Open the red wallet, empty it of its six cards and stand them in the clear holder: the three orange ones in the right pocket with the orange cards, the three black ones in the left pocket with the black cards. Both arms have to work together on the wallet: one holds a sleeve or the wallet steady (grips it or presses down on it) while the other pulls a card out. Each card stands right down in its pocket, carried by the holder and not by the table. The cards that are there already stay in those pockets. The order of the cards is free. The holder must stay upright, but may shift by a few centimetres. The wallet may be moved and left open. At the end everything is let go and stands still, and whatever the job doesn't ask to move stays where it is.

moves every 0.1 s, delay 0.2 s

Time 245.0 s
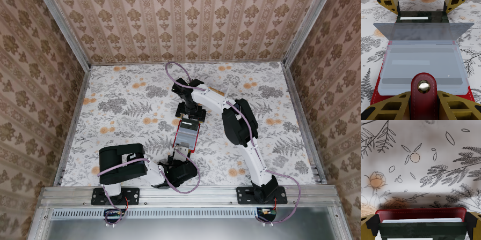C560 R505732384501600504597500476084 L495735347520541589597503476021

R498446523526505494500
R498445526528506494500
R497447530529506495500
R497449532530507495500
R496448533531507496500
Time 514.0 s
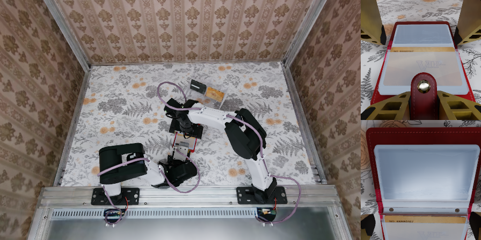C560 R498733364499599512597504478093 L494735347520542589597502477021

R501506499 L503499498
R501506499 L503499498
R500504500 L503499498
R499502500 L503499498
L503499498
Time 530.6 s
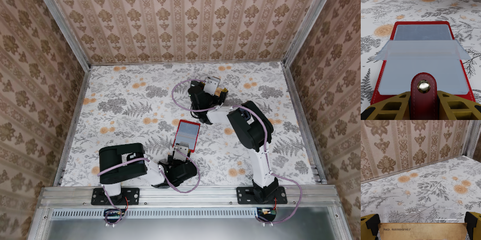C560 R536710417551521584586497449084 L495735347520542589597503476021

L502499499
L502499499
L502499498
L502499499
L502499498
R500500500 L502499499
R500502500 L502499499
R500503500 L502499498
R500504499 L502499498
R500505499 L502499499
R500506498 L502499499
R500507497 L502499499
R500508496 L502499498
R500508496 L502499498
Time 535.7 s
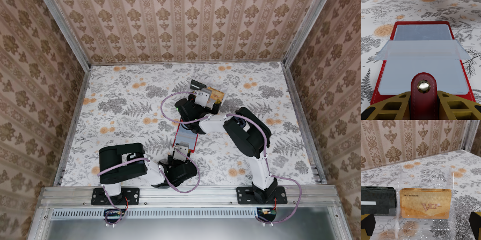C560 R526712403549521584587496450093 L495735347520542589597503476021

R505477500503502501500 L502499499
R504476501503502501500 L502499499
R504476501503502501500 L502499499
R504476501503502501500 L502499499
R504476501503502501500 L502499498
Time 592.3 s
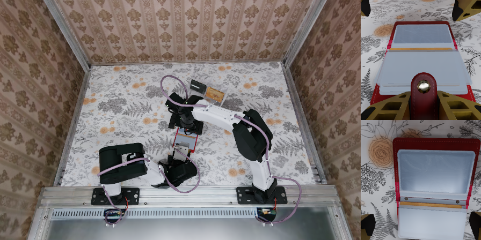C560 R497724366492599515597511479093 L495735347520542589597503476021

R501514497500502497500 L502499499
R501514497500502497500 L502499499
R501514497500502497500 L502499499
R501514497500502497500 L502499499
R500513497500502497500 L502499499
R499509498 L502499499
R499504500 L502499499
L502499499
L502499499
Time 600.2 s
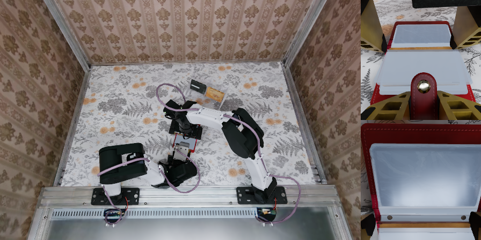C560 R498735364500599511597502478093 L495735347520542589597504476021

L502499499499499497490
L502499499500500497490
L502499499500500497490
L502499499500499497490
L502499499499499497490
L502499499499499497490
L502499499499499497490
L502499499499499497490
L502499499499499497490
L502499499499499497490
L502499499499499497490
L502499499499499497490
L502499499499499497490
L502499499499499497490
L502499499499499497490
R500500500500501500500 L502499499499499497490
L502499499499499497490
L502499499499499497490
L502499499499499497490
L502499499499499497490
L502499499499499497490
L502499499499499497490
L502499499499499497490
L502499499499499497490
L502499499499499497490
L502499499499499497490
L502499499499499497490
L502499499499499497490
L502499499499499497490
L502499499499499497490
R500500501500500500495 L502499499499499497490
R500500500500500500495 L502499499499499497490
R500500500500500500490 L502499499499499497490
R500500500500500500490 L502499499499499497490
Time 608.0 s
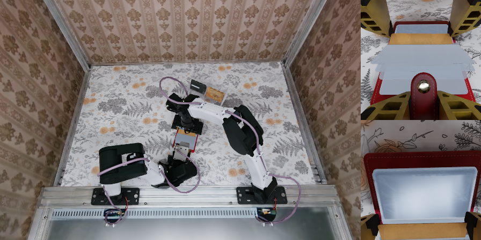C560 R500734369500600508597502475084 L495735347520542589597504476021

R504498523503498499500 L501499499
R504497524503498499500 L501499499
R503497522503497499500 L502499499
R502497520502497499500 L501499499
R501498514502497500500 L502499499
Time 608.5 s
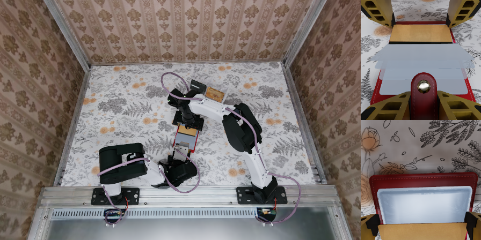C560 R501733375500600508597502474084 L495735347520542589597503476021

R501498513502497500500 L502499499
R502498512502497499500 L501499499
R502498513502497499500 L501499499
R503498513501497499500 L501499499
R504499510501497498500 L502499499
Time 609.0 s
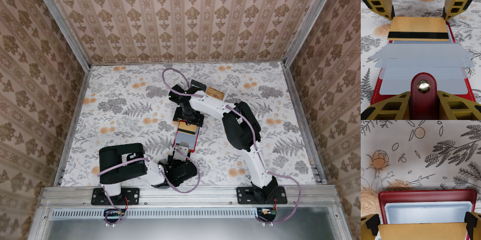C560 R501732379499599510597503474084 L495735347520542589597503476021

R504500507500497498500
R504500503500497498500
R504501501500497497500
R504501501499497497500
R504501501499497497500
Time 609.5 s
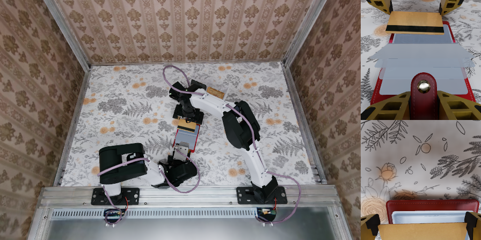C560 R501732382498599511597505474084 L495735347520542589597503476021

R504501501500497498500
R505501501500497498500
R505501501500497498500
R505501500500497498500
R505501500500498498500
R505501501500498498500
R505501501500498498500
R505501501500498498500
R507489504505499495500
R509478508509500493500
R511467511514502491500
R511457514518503491500
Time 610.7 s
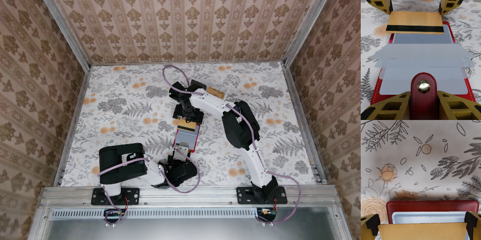C560 R501732383499599512597504475084 L495735347520542589597503476021

R513453516521504491500
R515449516524504491500
R517448517526505492500
R519451517527505491500
R521457517527506490500
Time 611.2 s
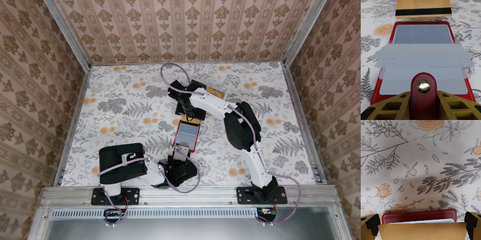C560 R506725387511596527596497472084 L495735347520542588597503476021

R519460518527506491500
R518460519528506491500
R518456519529506492500
R517453520530506492500
R517452520530506492500
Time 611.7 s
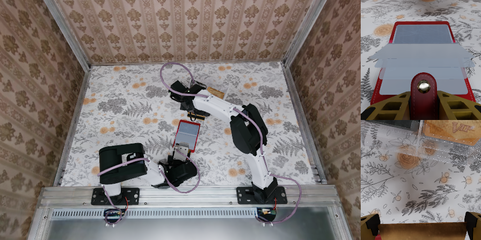C560 R513717392525584547594491466084 L495735347520542588597503476021

R518455521531506492500
R519458521531506491500
R520460522532505491500
R520458524532505491500
R521456524533506491500
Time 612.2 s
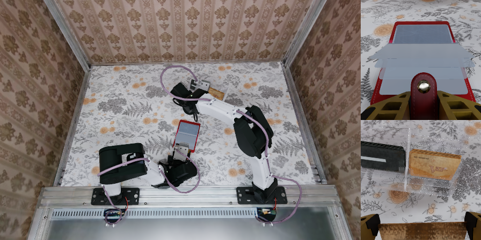C560 R520710398537566566591490459084 L495735347520542588597503476021

R521453525534506491500
R523452525534507491500
R525450524534508492500
R520455522528507495500
R515460519522506499500
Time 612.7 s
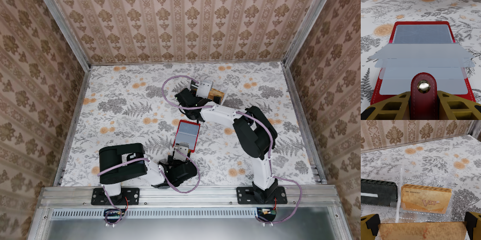C560 R527708405545539580589489455084 L495735347520542588597503476021

R512467516516505501500
R512479514511504501500
R510486508508503500500
R509492507506503500500
R508498506504502500500
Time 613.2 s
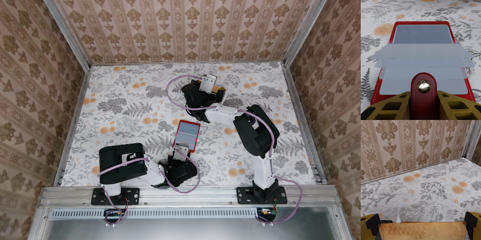C560 R531701412549524584587496451084 L495735347520542588597503476021

R508501507503502500500
R507502506502502499500
R505503506
R504503506
R504502508
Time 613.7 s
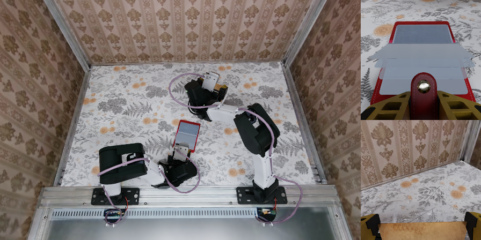C560 R534700415551522583586496449084 L495735347520542588597503476021

R504502508503500501500
R502501507503500501500
R500499504503499501500
R499498503
R499498502
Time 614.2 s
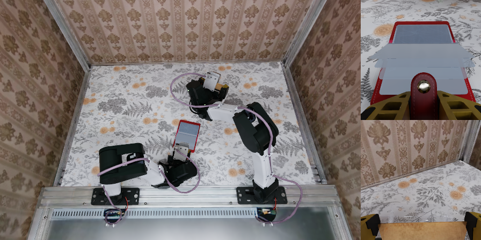C560 R535702416551522583585496448084 L495735347520542588597503476021

R500499502
hold
hold
hold
hold
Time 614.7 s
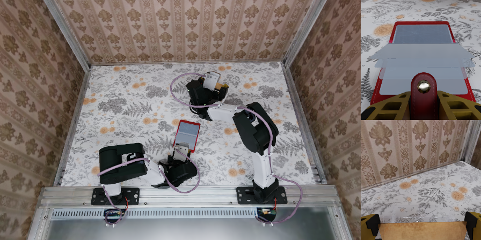C560 R535702417551521584586497449084 L495735347520542588597503476021

hold
hold
hold
hold
hold
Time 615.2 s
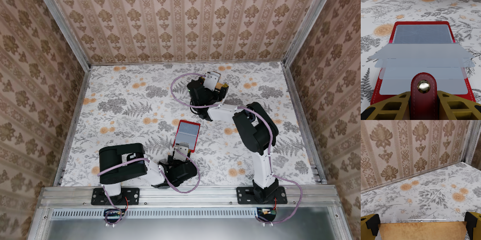C560 R535701417550520584586498449084 L495735347520542588597503476021

hold
R501503500
R501506501
R501509501
R501510502
R500510501
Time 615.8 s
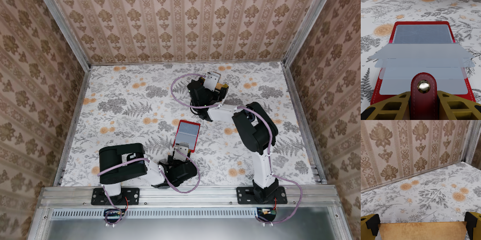C560 R535702417550520584586498449084 L495735347520542588597503476021

R500509500
R499510499
R499510499
R498510499
R498510499
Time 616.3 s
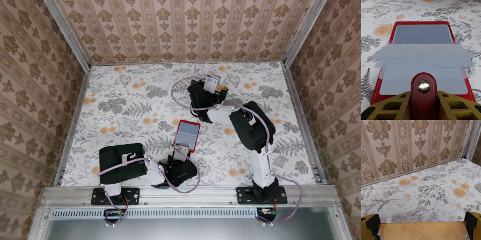C560 R536707417551520584586497449084 L495735347520542588597503476021

R498509499
R497508499
R497506499
R497505498
R497505498
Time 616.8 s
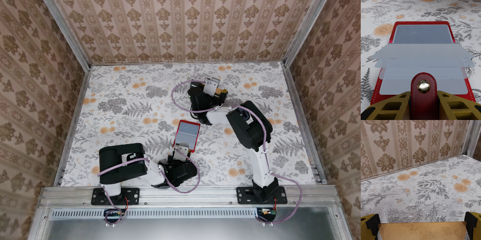C560 R536712417551521584586496449084 L495735347520542588597503476021

R497505497
R497505497
R498505497
R498503498
R498501498
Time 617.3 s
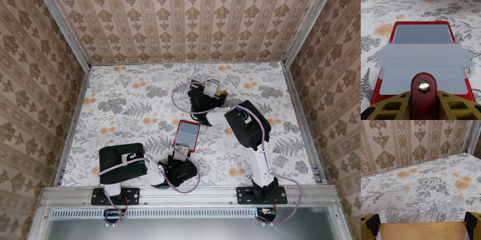C560 R536715417551521584586496449084 L495735347520542588597503476021

R498500498
R498499498
R498499498
R498499498
R498499498
R498499498
R498499498
R498499498
R498499498
R499499498
hold
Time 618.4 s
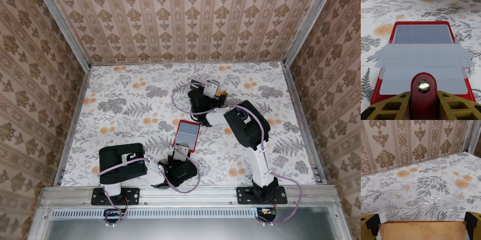C560 R536715417550521584586497449084 L495735347520542588597503476021

hold
hold
R501500500500501500514
R501500500500501500511
R501500500500501500507
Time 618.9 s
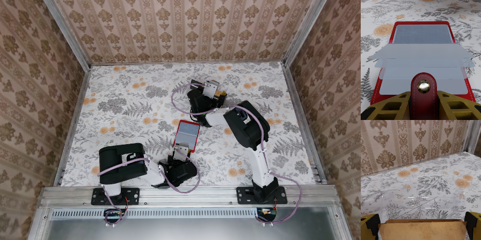C560 R535715416550520584586498449085 L495735347520542588597503476021

hold
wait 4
R497498495
R493495490
R490493485
R490490482
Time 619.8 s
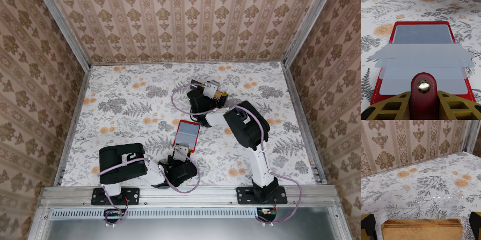C560 R535715416551520584585498448093 L495735347520542588597503476021

R490482478
R491474474
R491466471
R490460470502502501500
R497468478
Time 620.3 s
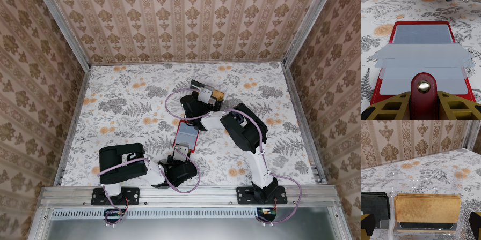C560 R529716409550521584586495450093 L495735347520542588597503476021

R503477487
R507481496
R506480499502502501500
R505479500503501502500
R505479500503501502500
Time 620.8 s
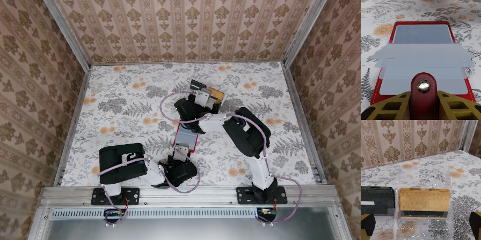C560 R526712403551521584586494449093 L495735347520542588597503476021

R505479500503501502500
R505479500503501502500
R505479500503501502500
R505479500503501502500
R504481500502501502500
R503488500
R502497500
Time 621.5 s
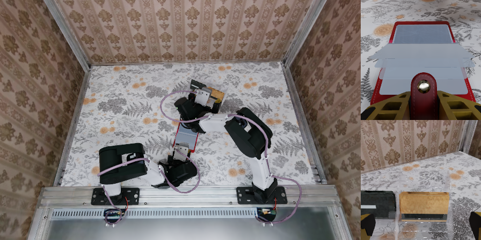C560 R526708403550520584586497449093 L495735347520542588597503476021

hold
hold
L501499499500500498530
L501499499500500499530
L501498500501499498524
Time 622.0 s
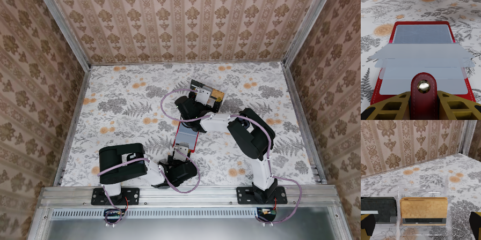C560 R526706402550520584586498449093 L495735347521542588597503476023

L497494506503496498500
L496493508503496498500
L496493508503496498500
L496493507503496498500
L496493508503496498500
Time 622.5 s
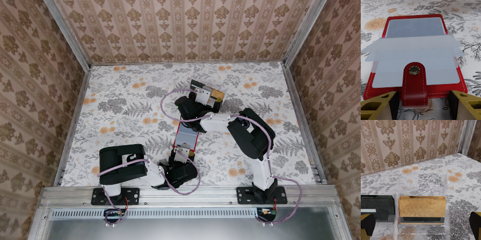C560 R526707402551520584586496449093 L496736345524545586596502472049

L495490503503496498511
L494487499503496498511
L492484495503496498506
L491481493504495498500
L489478495505494498500
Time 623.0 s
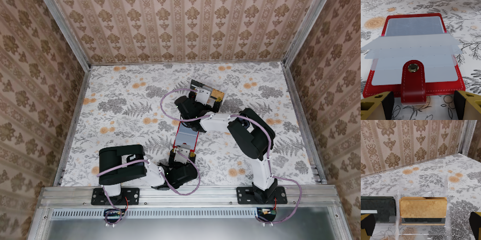C560 R526706402550520584586497449093 L496736343525545586596502472059

L488476497506493497500
L488460498506492496500
L488443497507491495500
L490428498508490492500
L496418499510489489500
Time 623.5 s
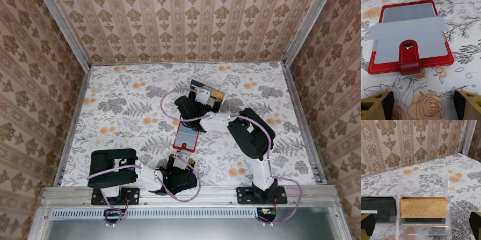C560 R526706402550520584586497449093 L494735335525551582594507467059

L496434506511489490500
L493452513512488491500
L491465518513488492500
L496465519513489490500
L501463519513489487500
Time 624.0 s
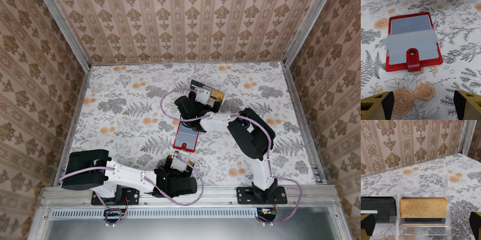C560 R526706402550520584586497449093 L493723329525555580594508466059

L503462519513489486500
L504461519514490485500
L505461519514490485500
L505461519514490485500
L504461519514490486500
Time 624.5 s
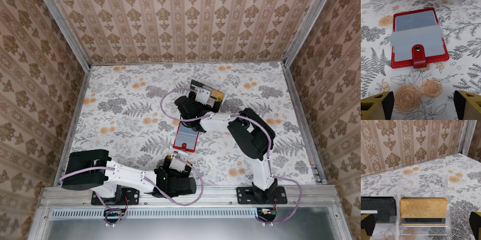C560 R526706402550520584586497449093 L491724329523556580594510466059

L504461519514490486500
L504461519514490486500
L504461519514490486500
L500500500500500500500
L500500500500500500500
L500498502
L500492508505497497500
L500489510507496496500
L500487511508496496500
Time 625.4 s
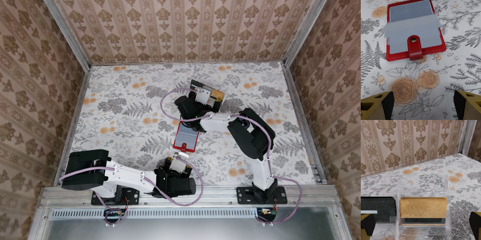C560 R526706402550520584586497449093 L491726327524561576592510463059

L500487512509495496500
L500486512509495496500
L501474519514492492500
L503462526519488487500
L504450532524485483500
L505440536527482480500
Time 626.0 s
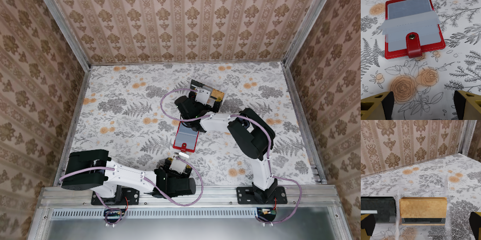C560 R526706402550520584586497449093 L491726327524561575592510463059

L506445531524484480500
L505451526520487482500
L505458521516489484500
L504462518514490486500
L503463518513490487500
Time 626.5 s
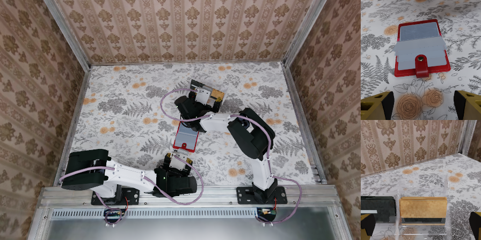C560 R526706402551520584586497449093 L492721332522550584595509470059

L503464517513491487500
L503464517513491487500
L503464517513491487500
L502465517513491488500
L502465517513491488500
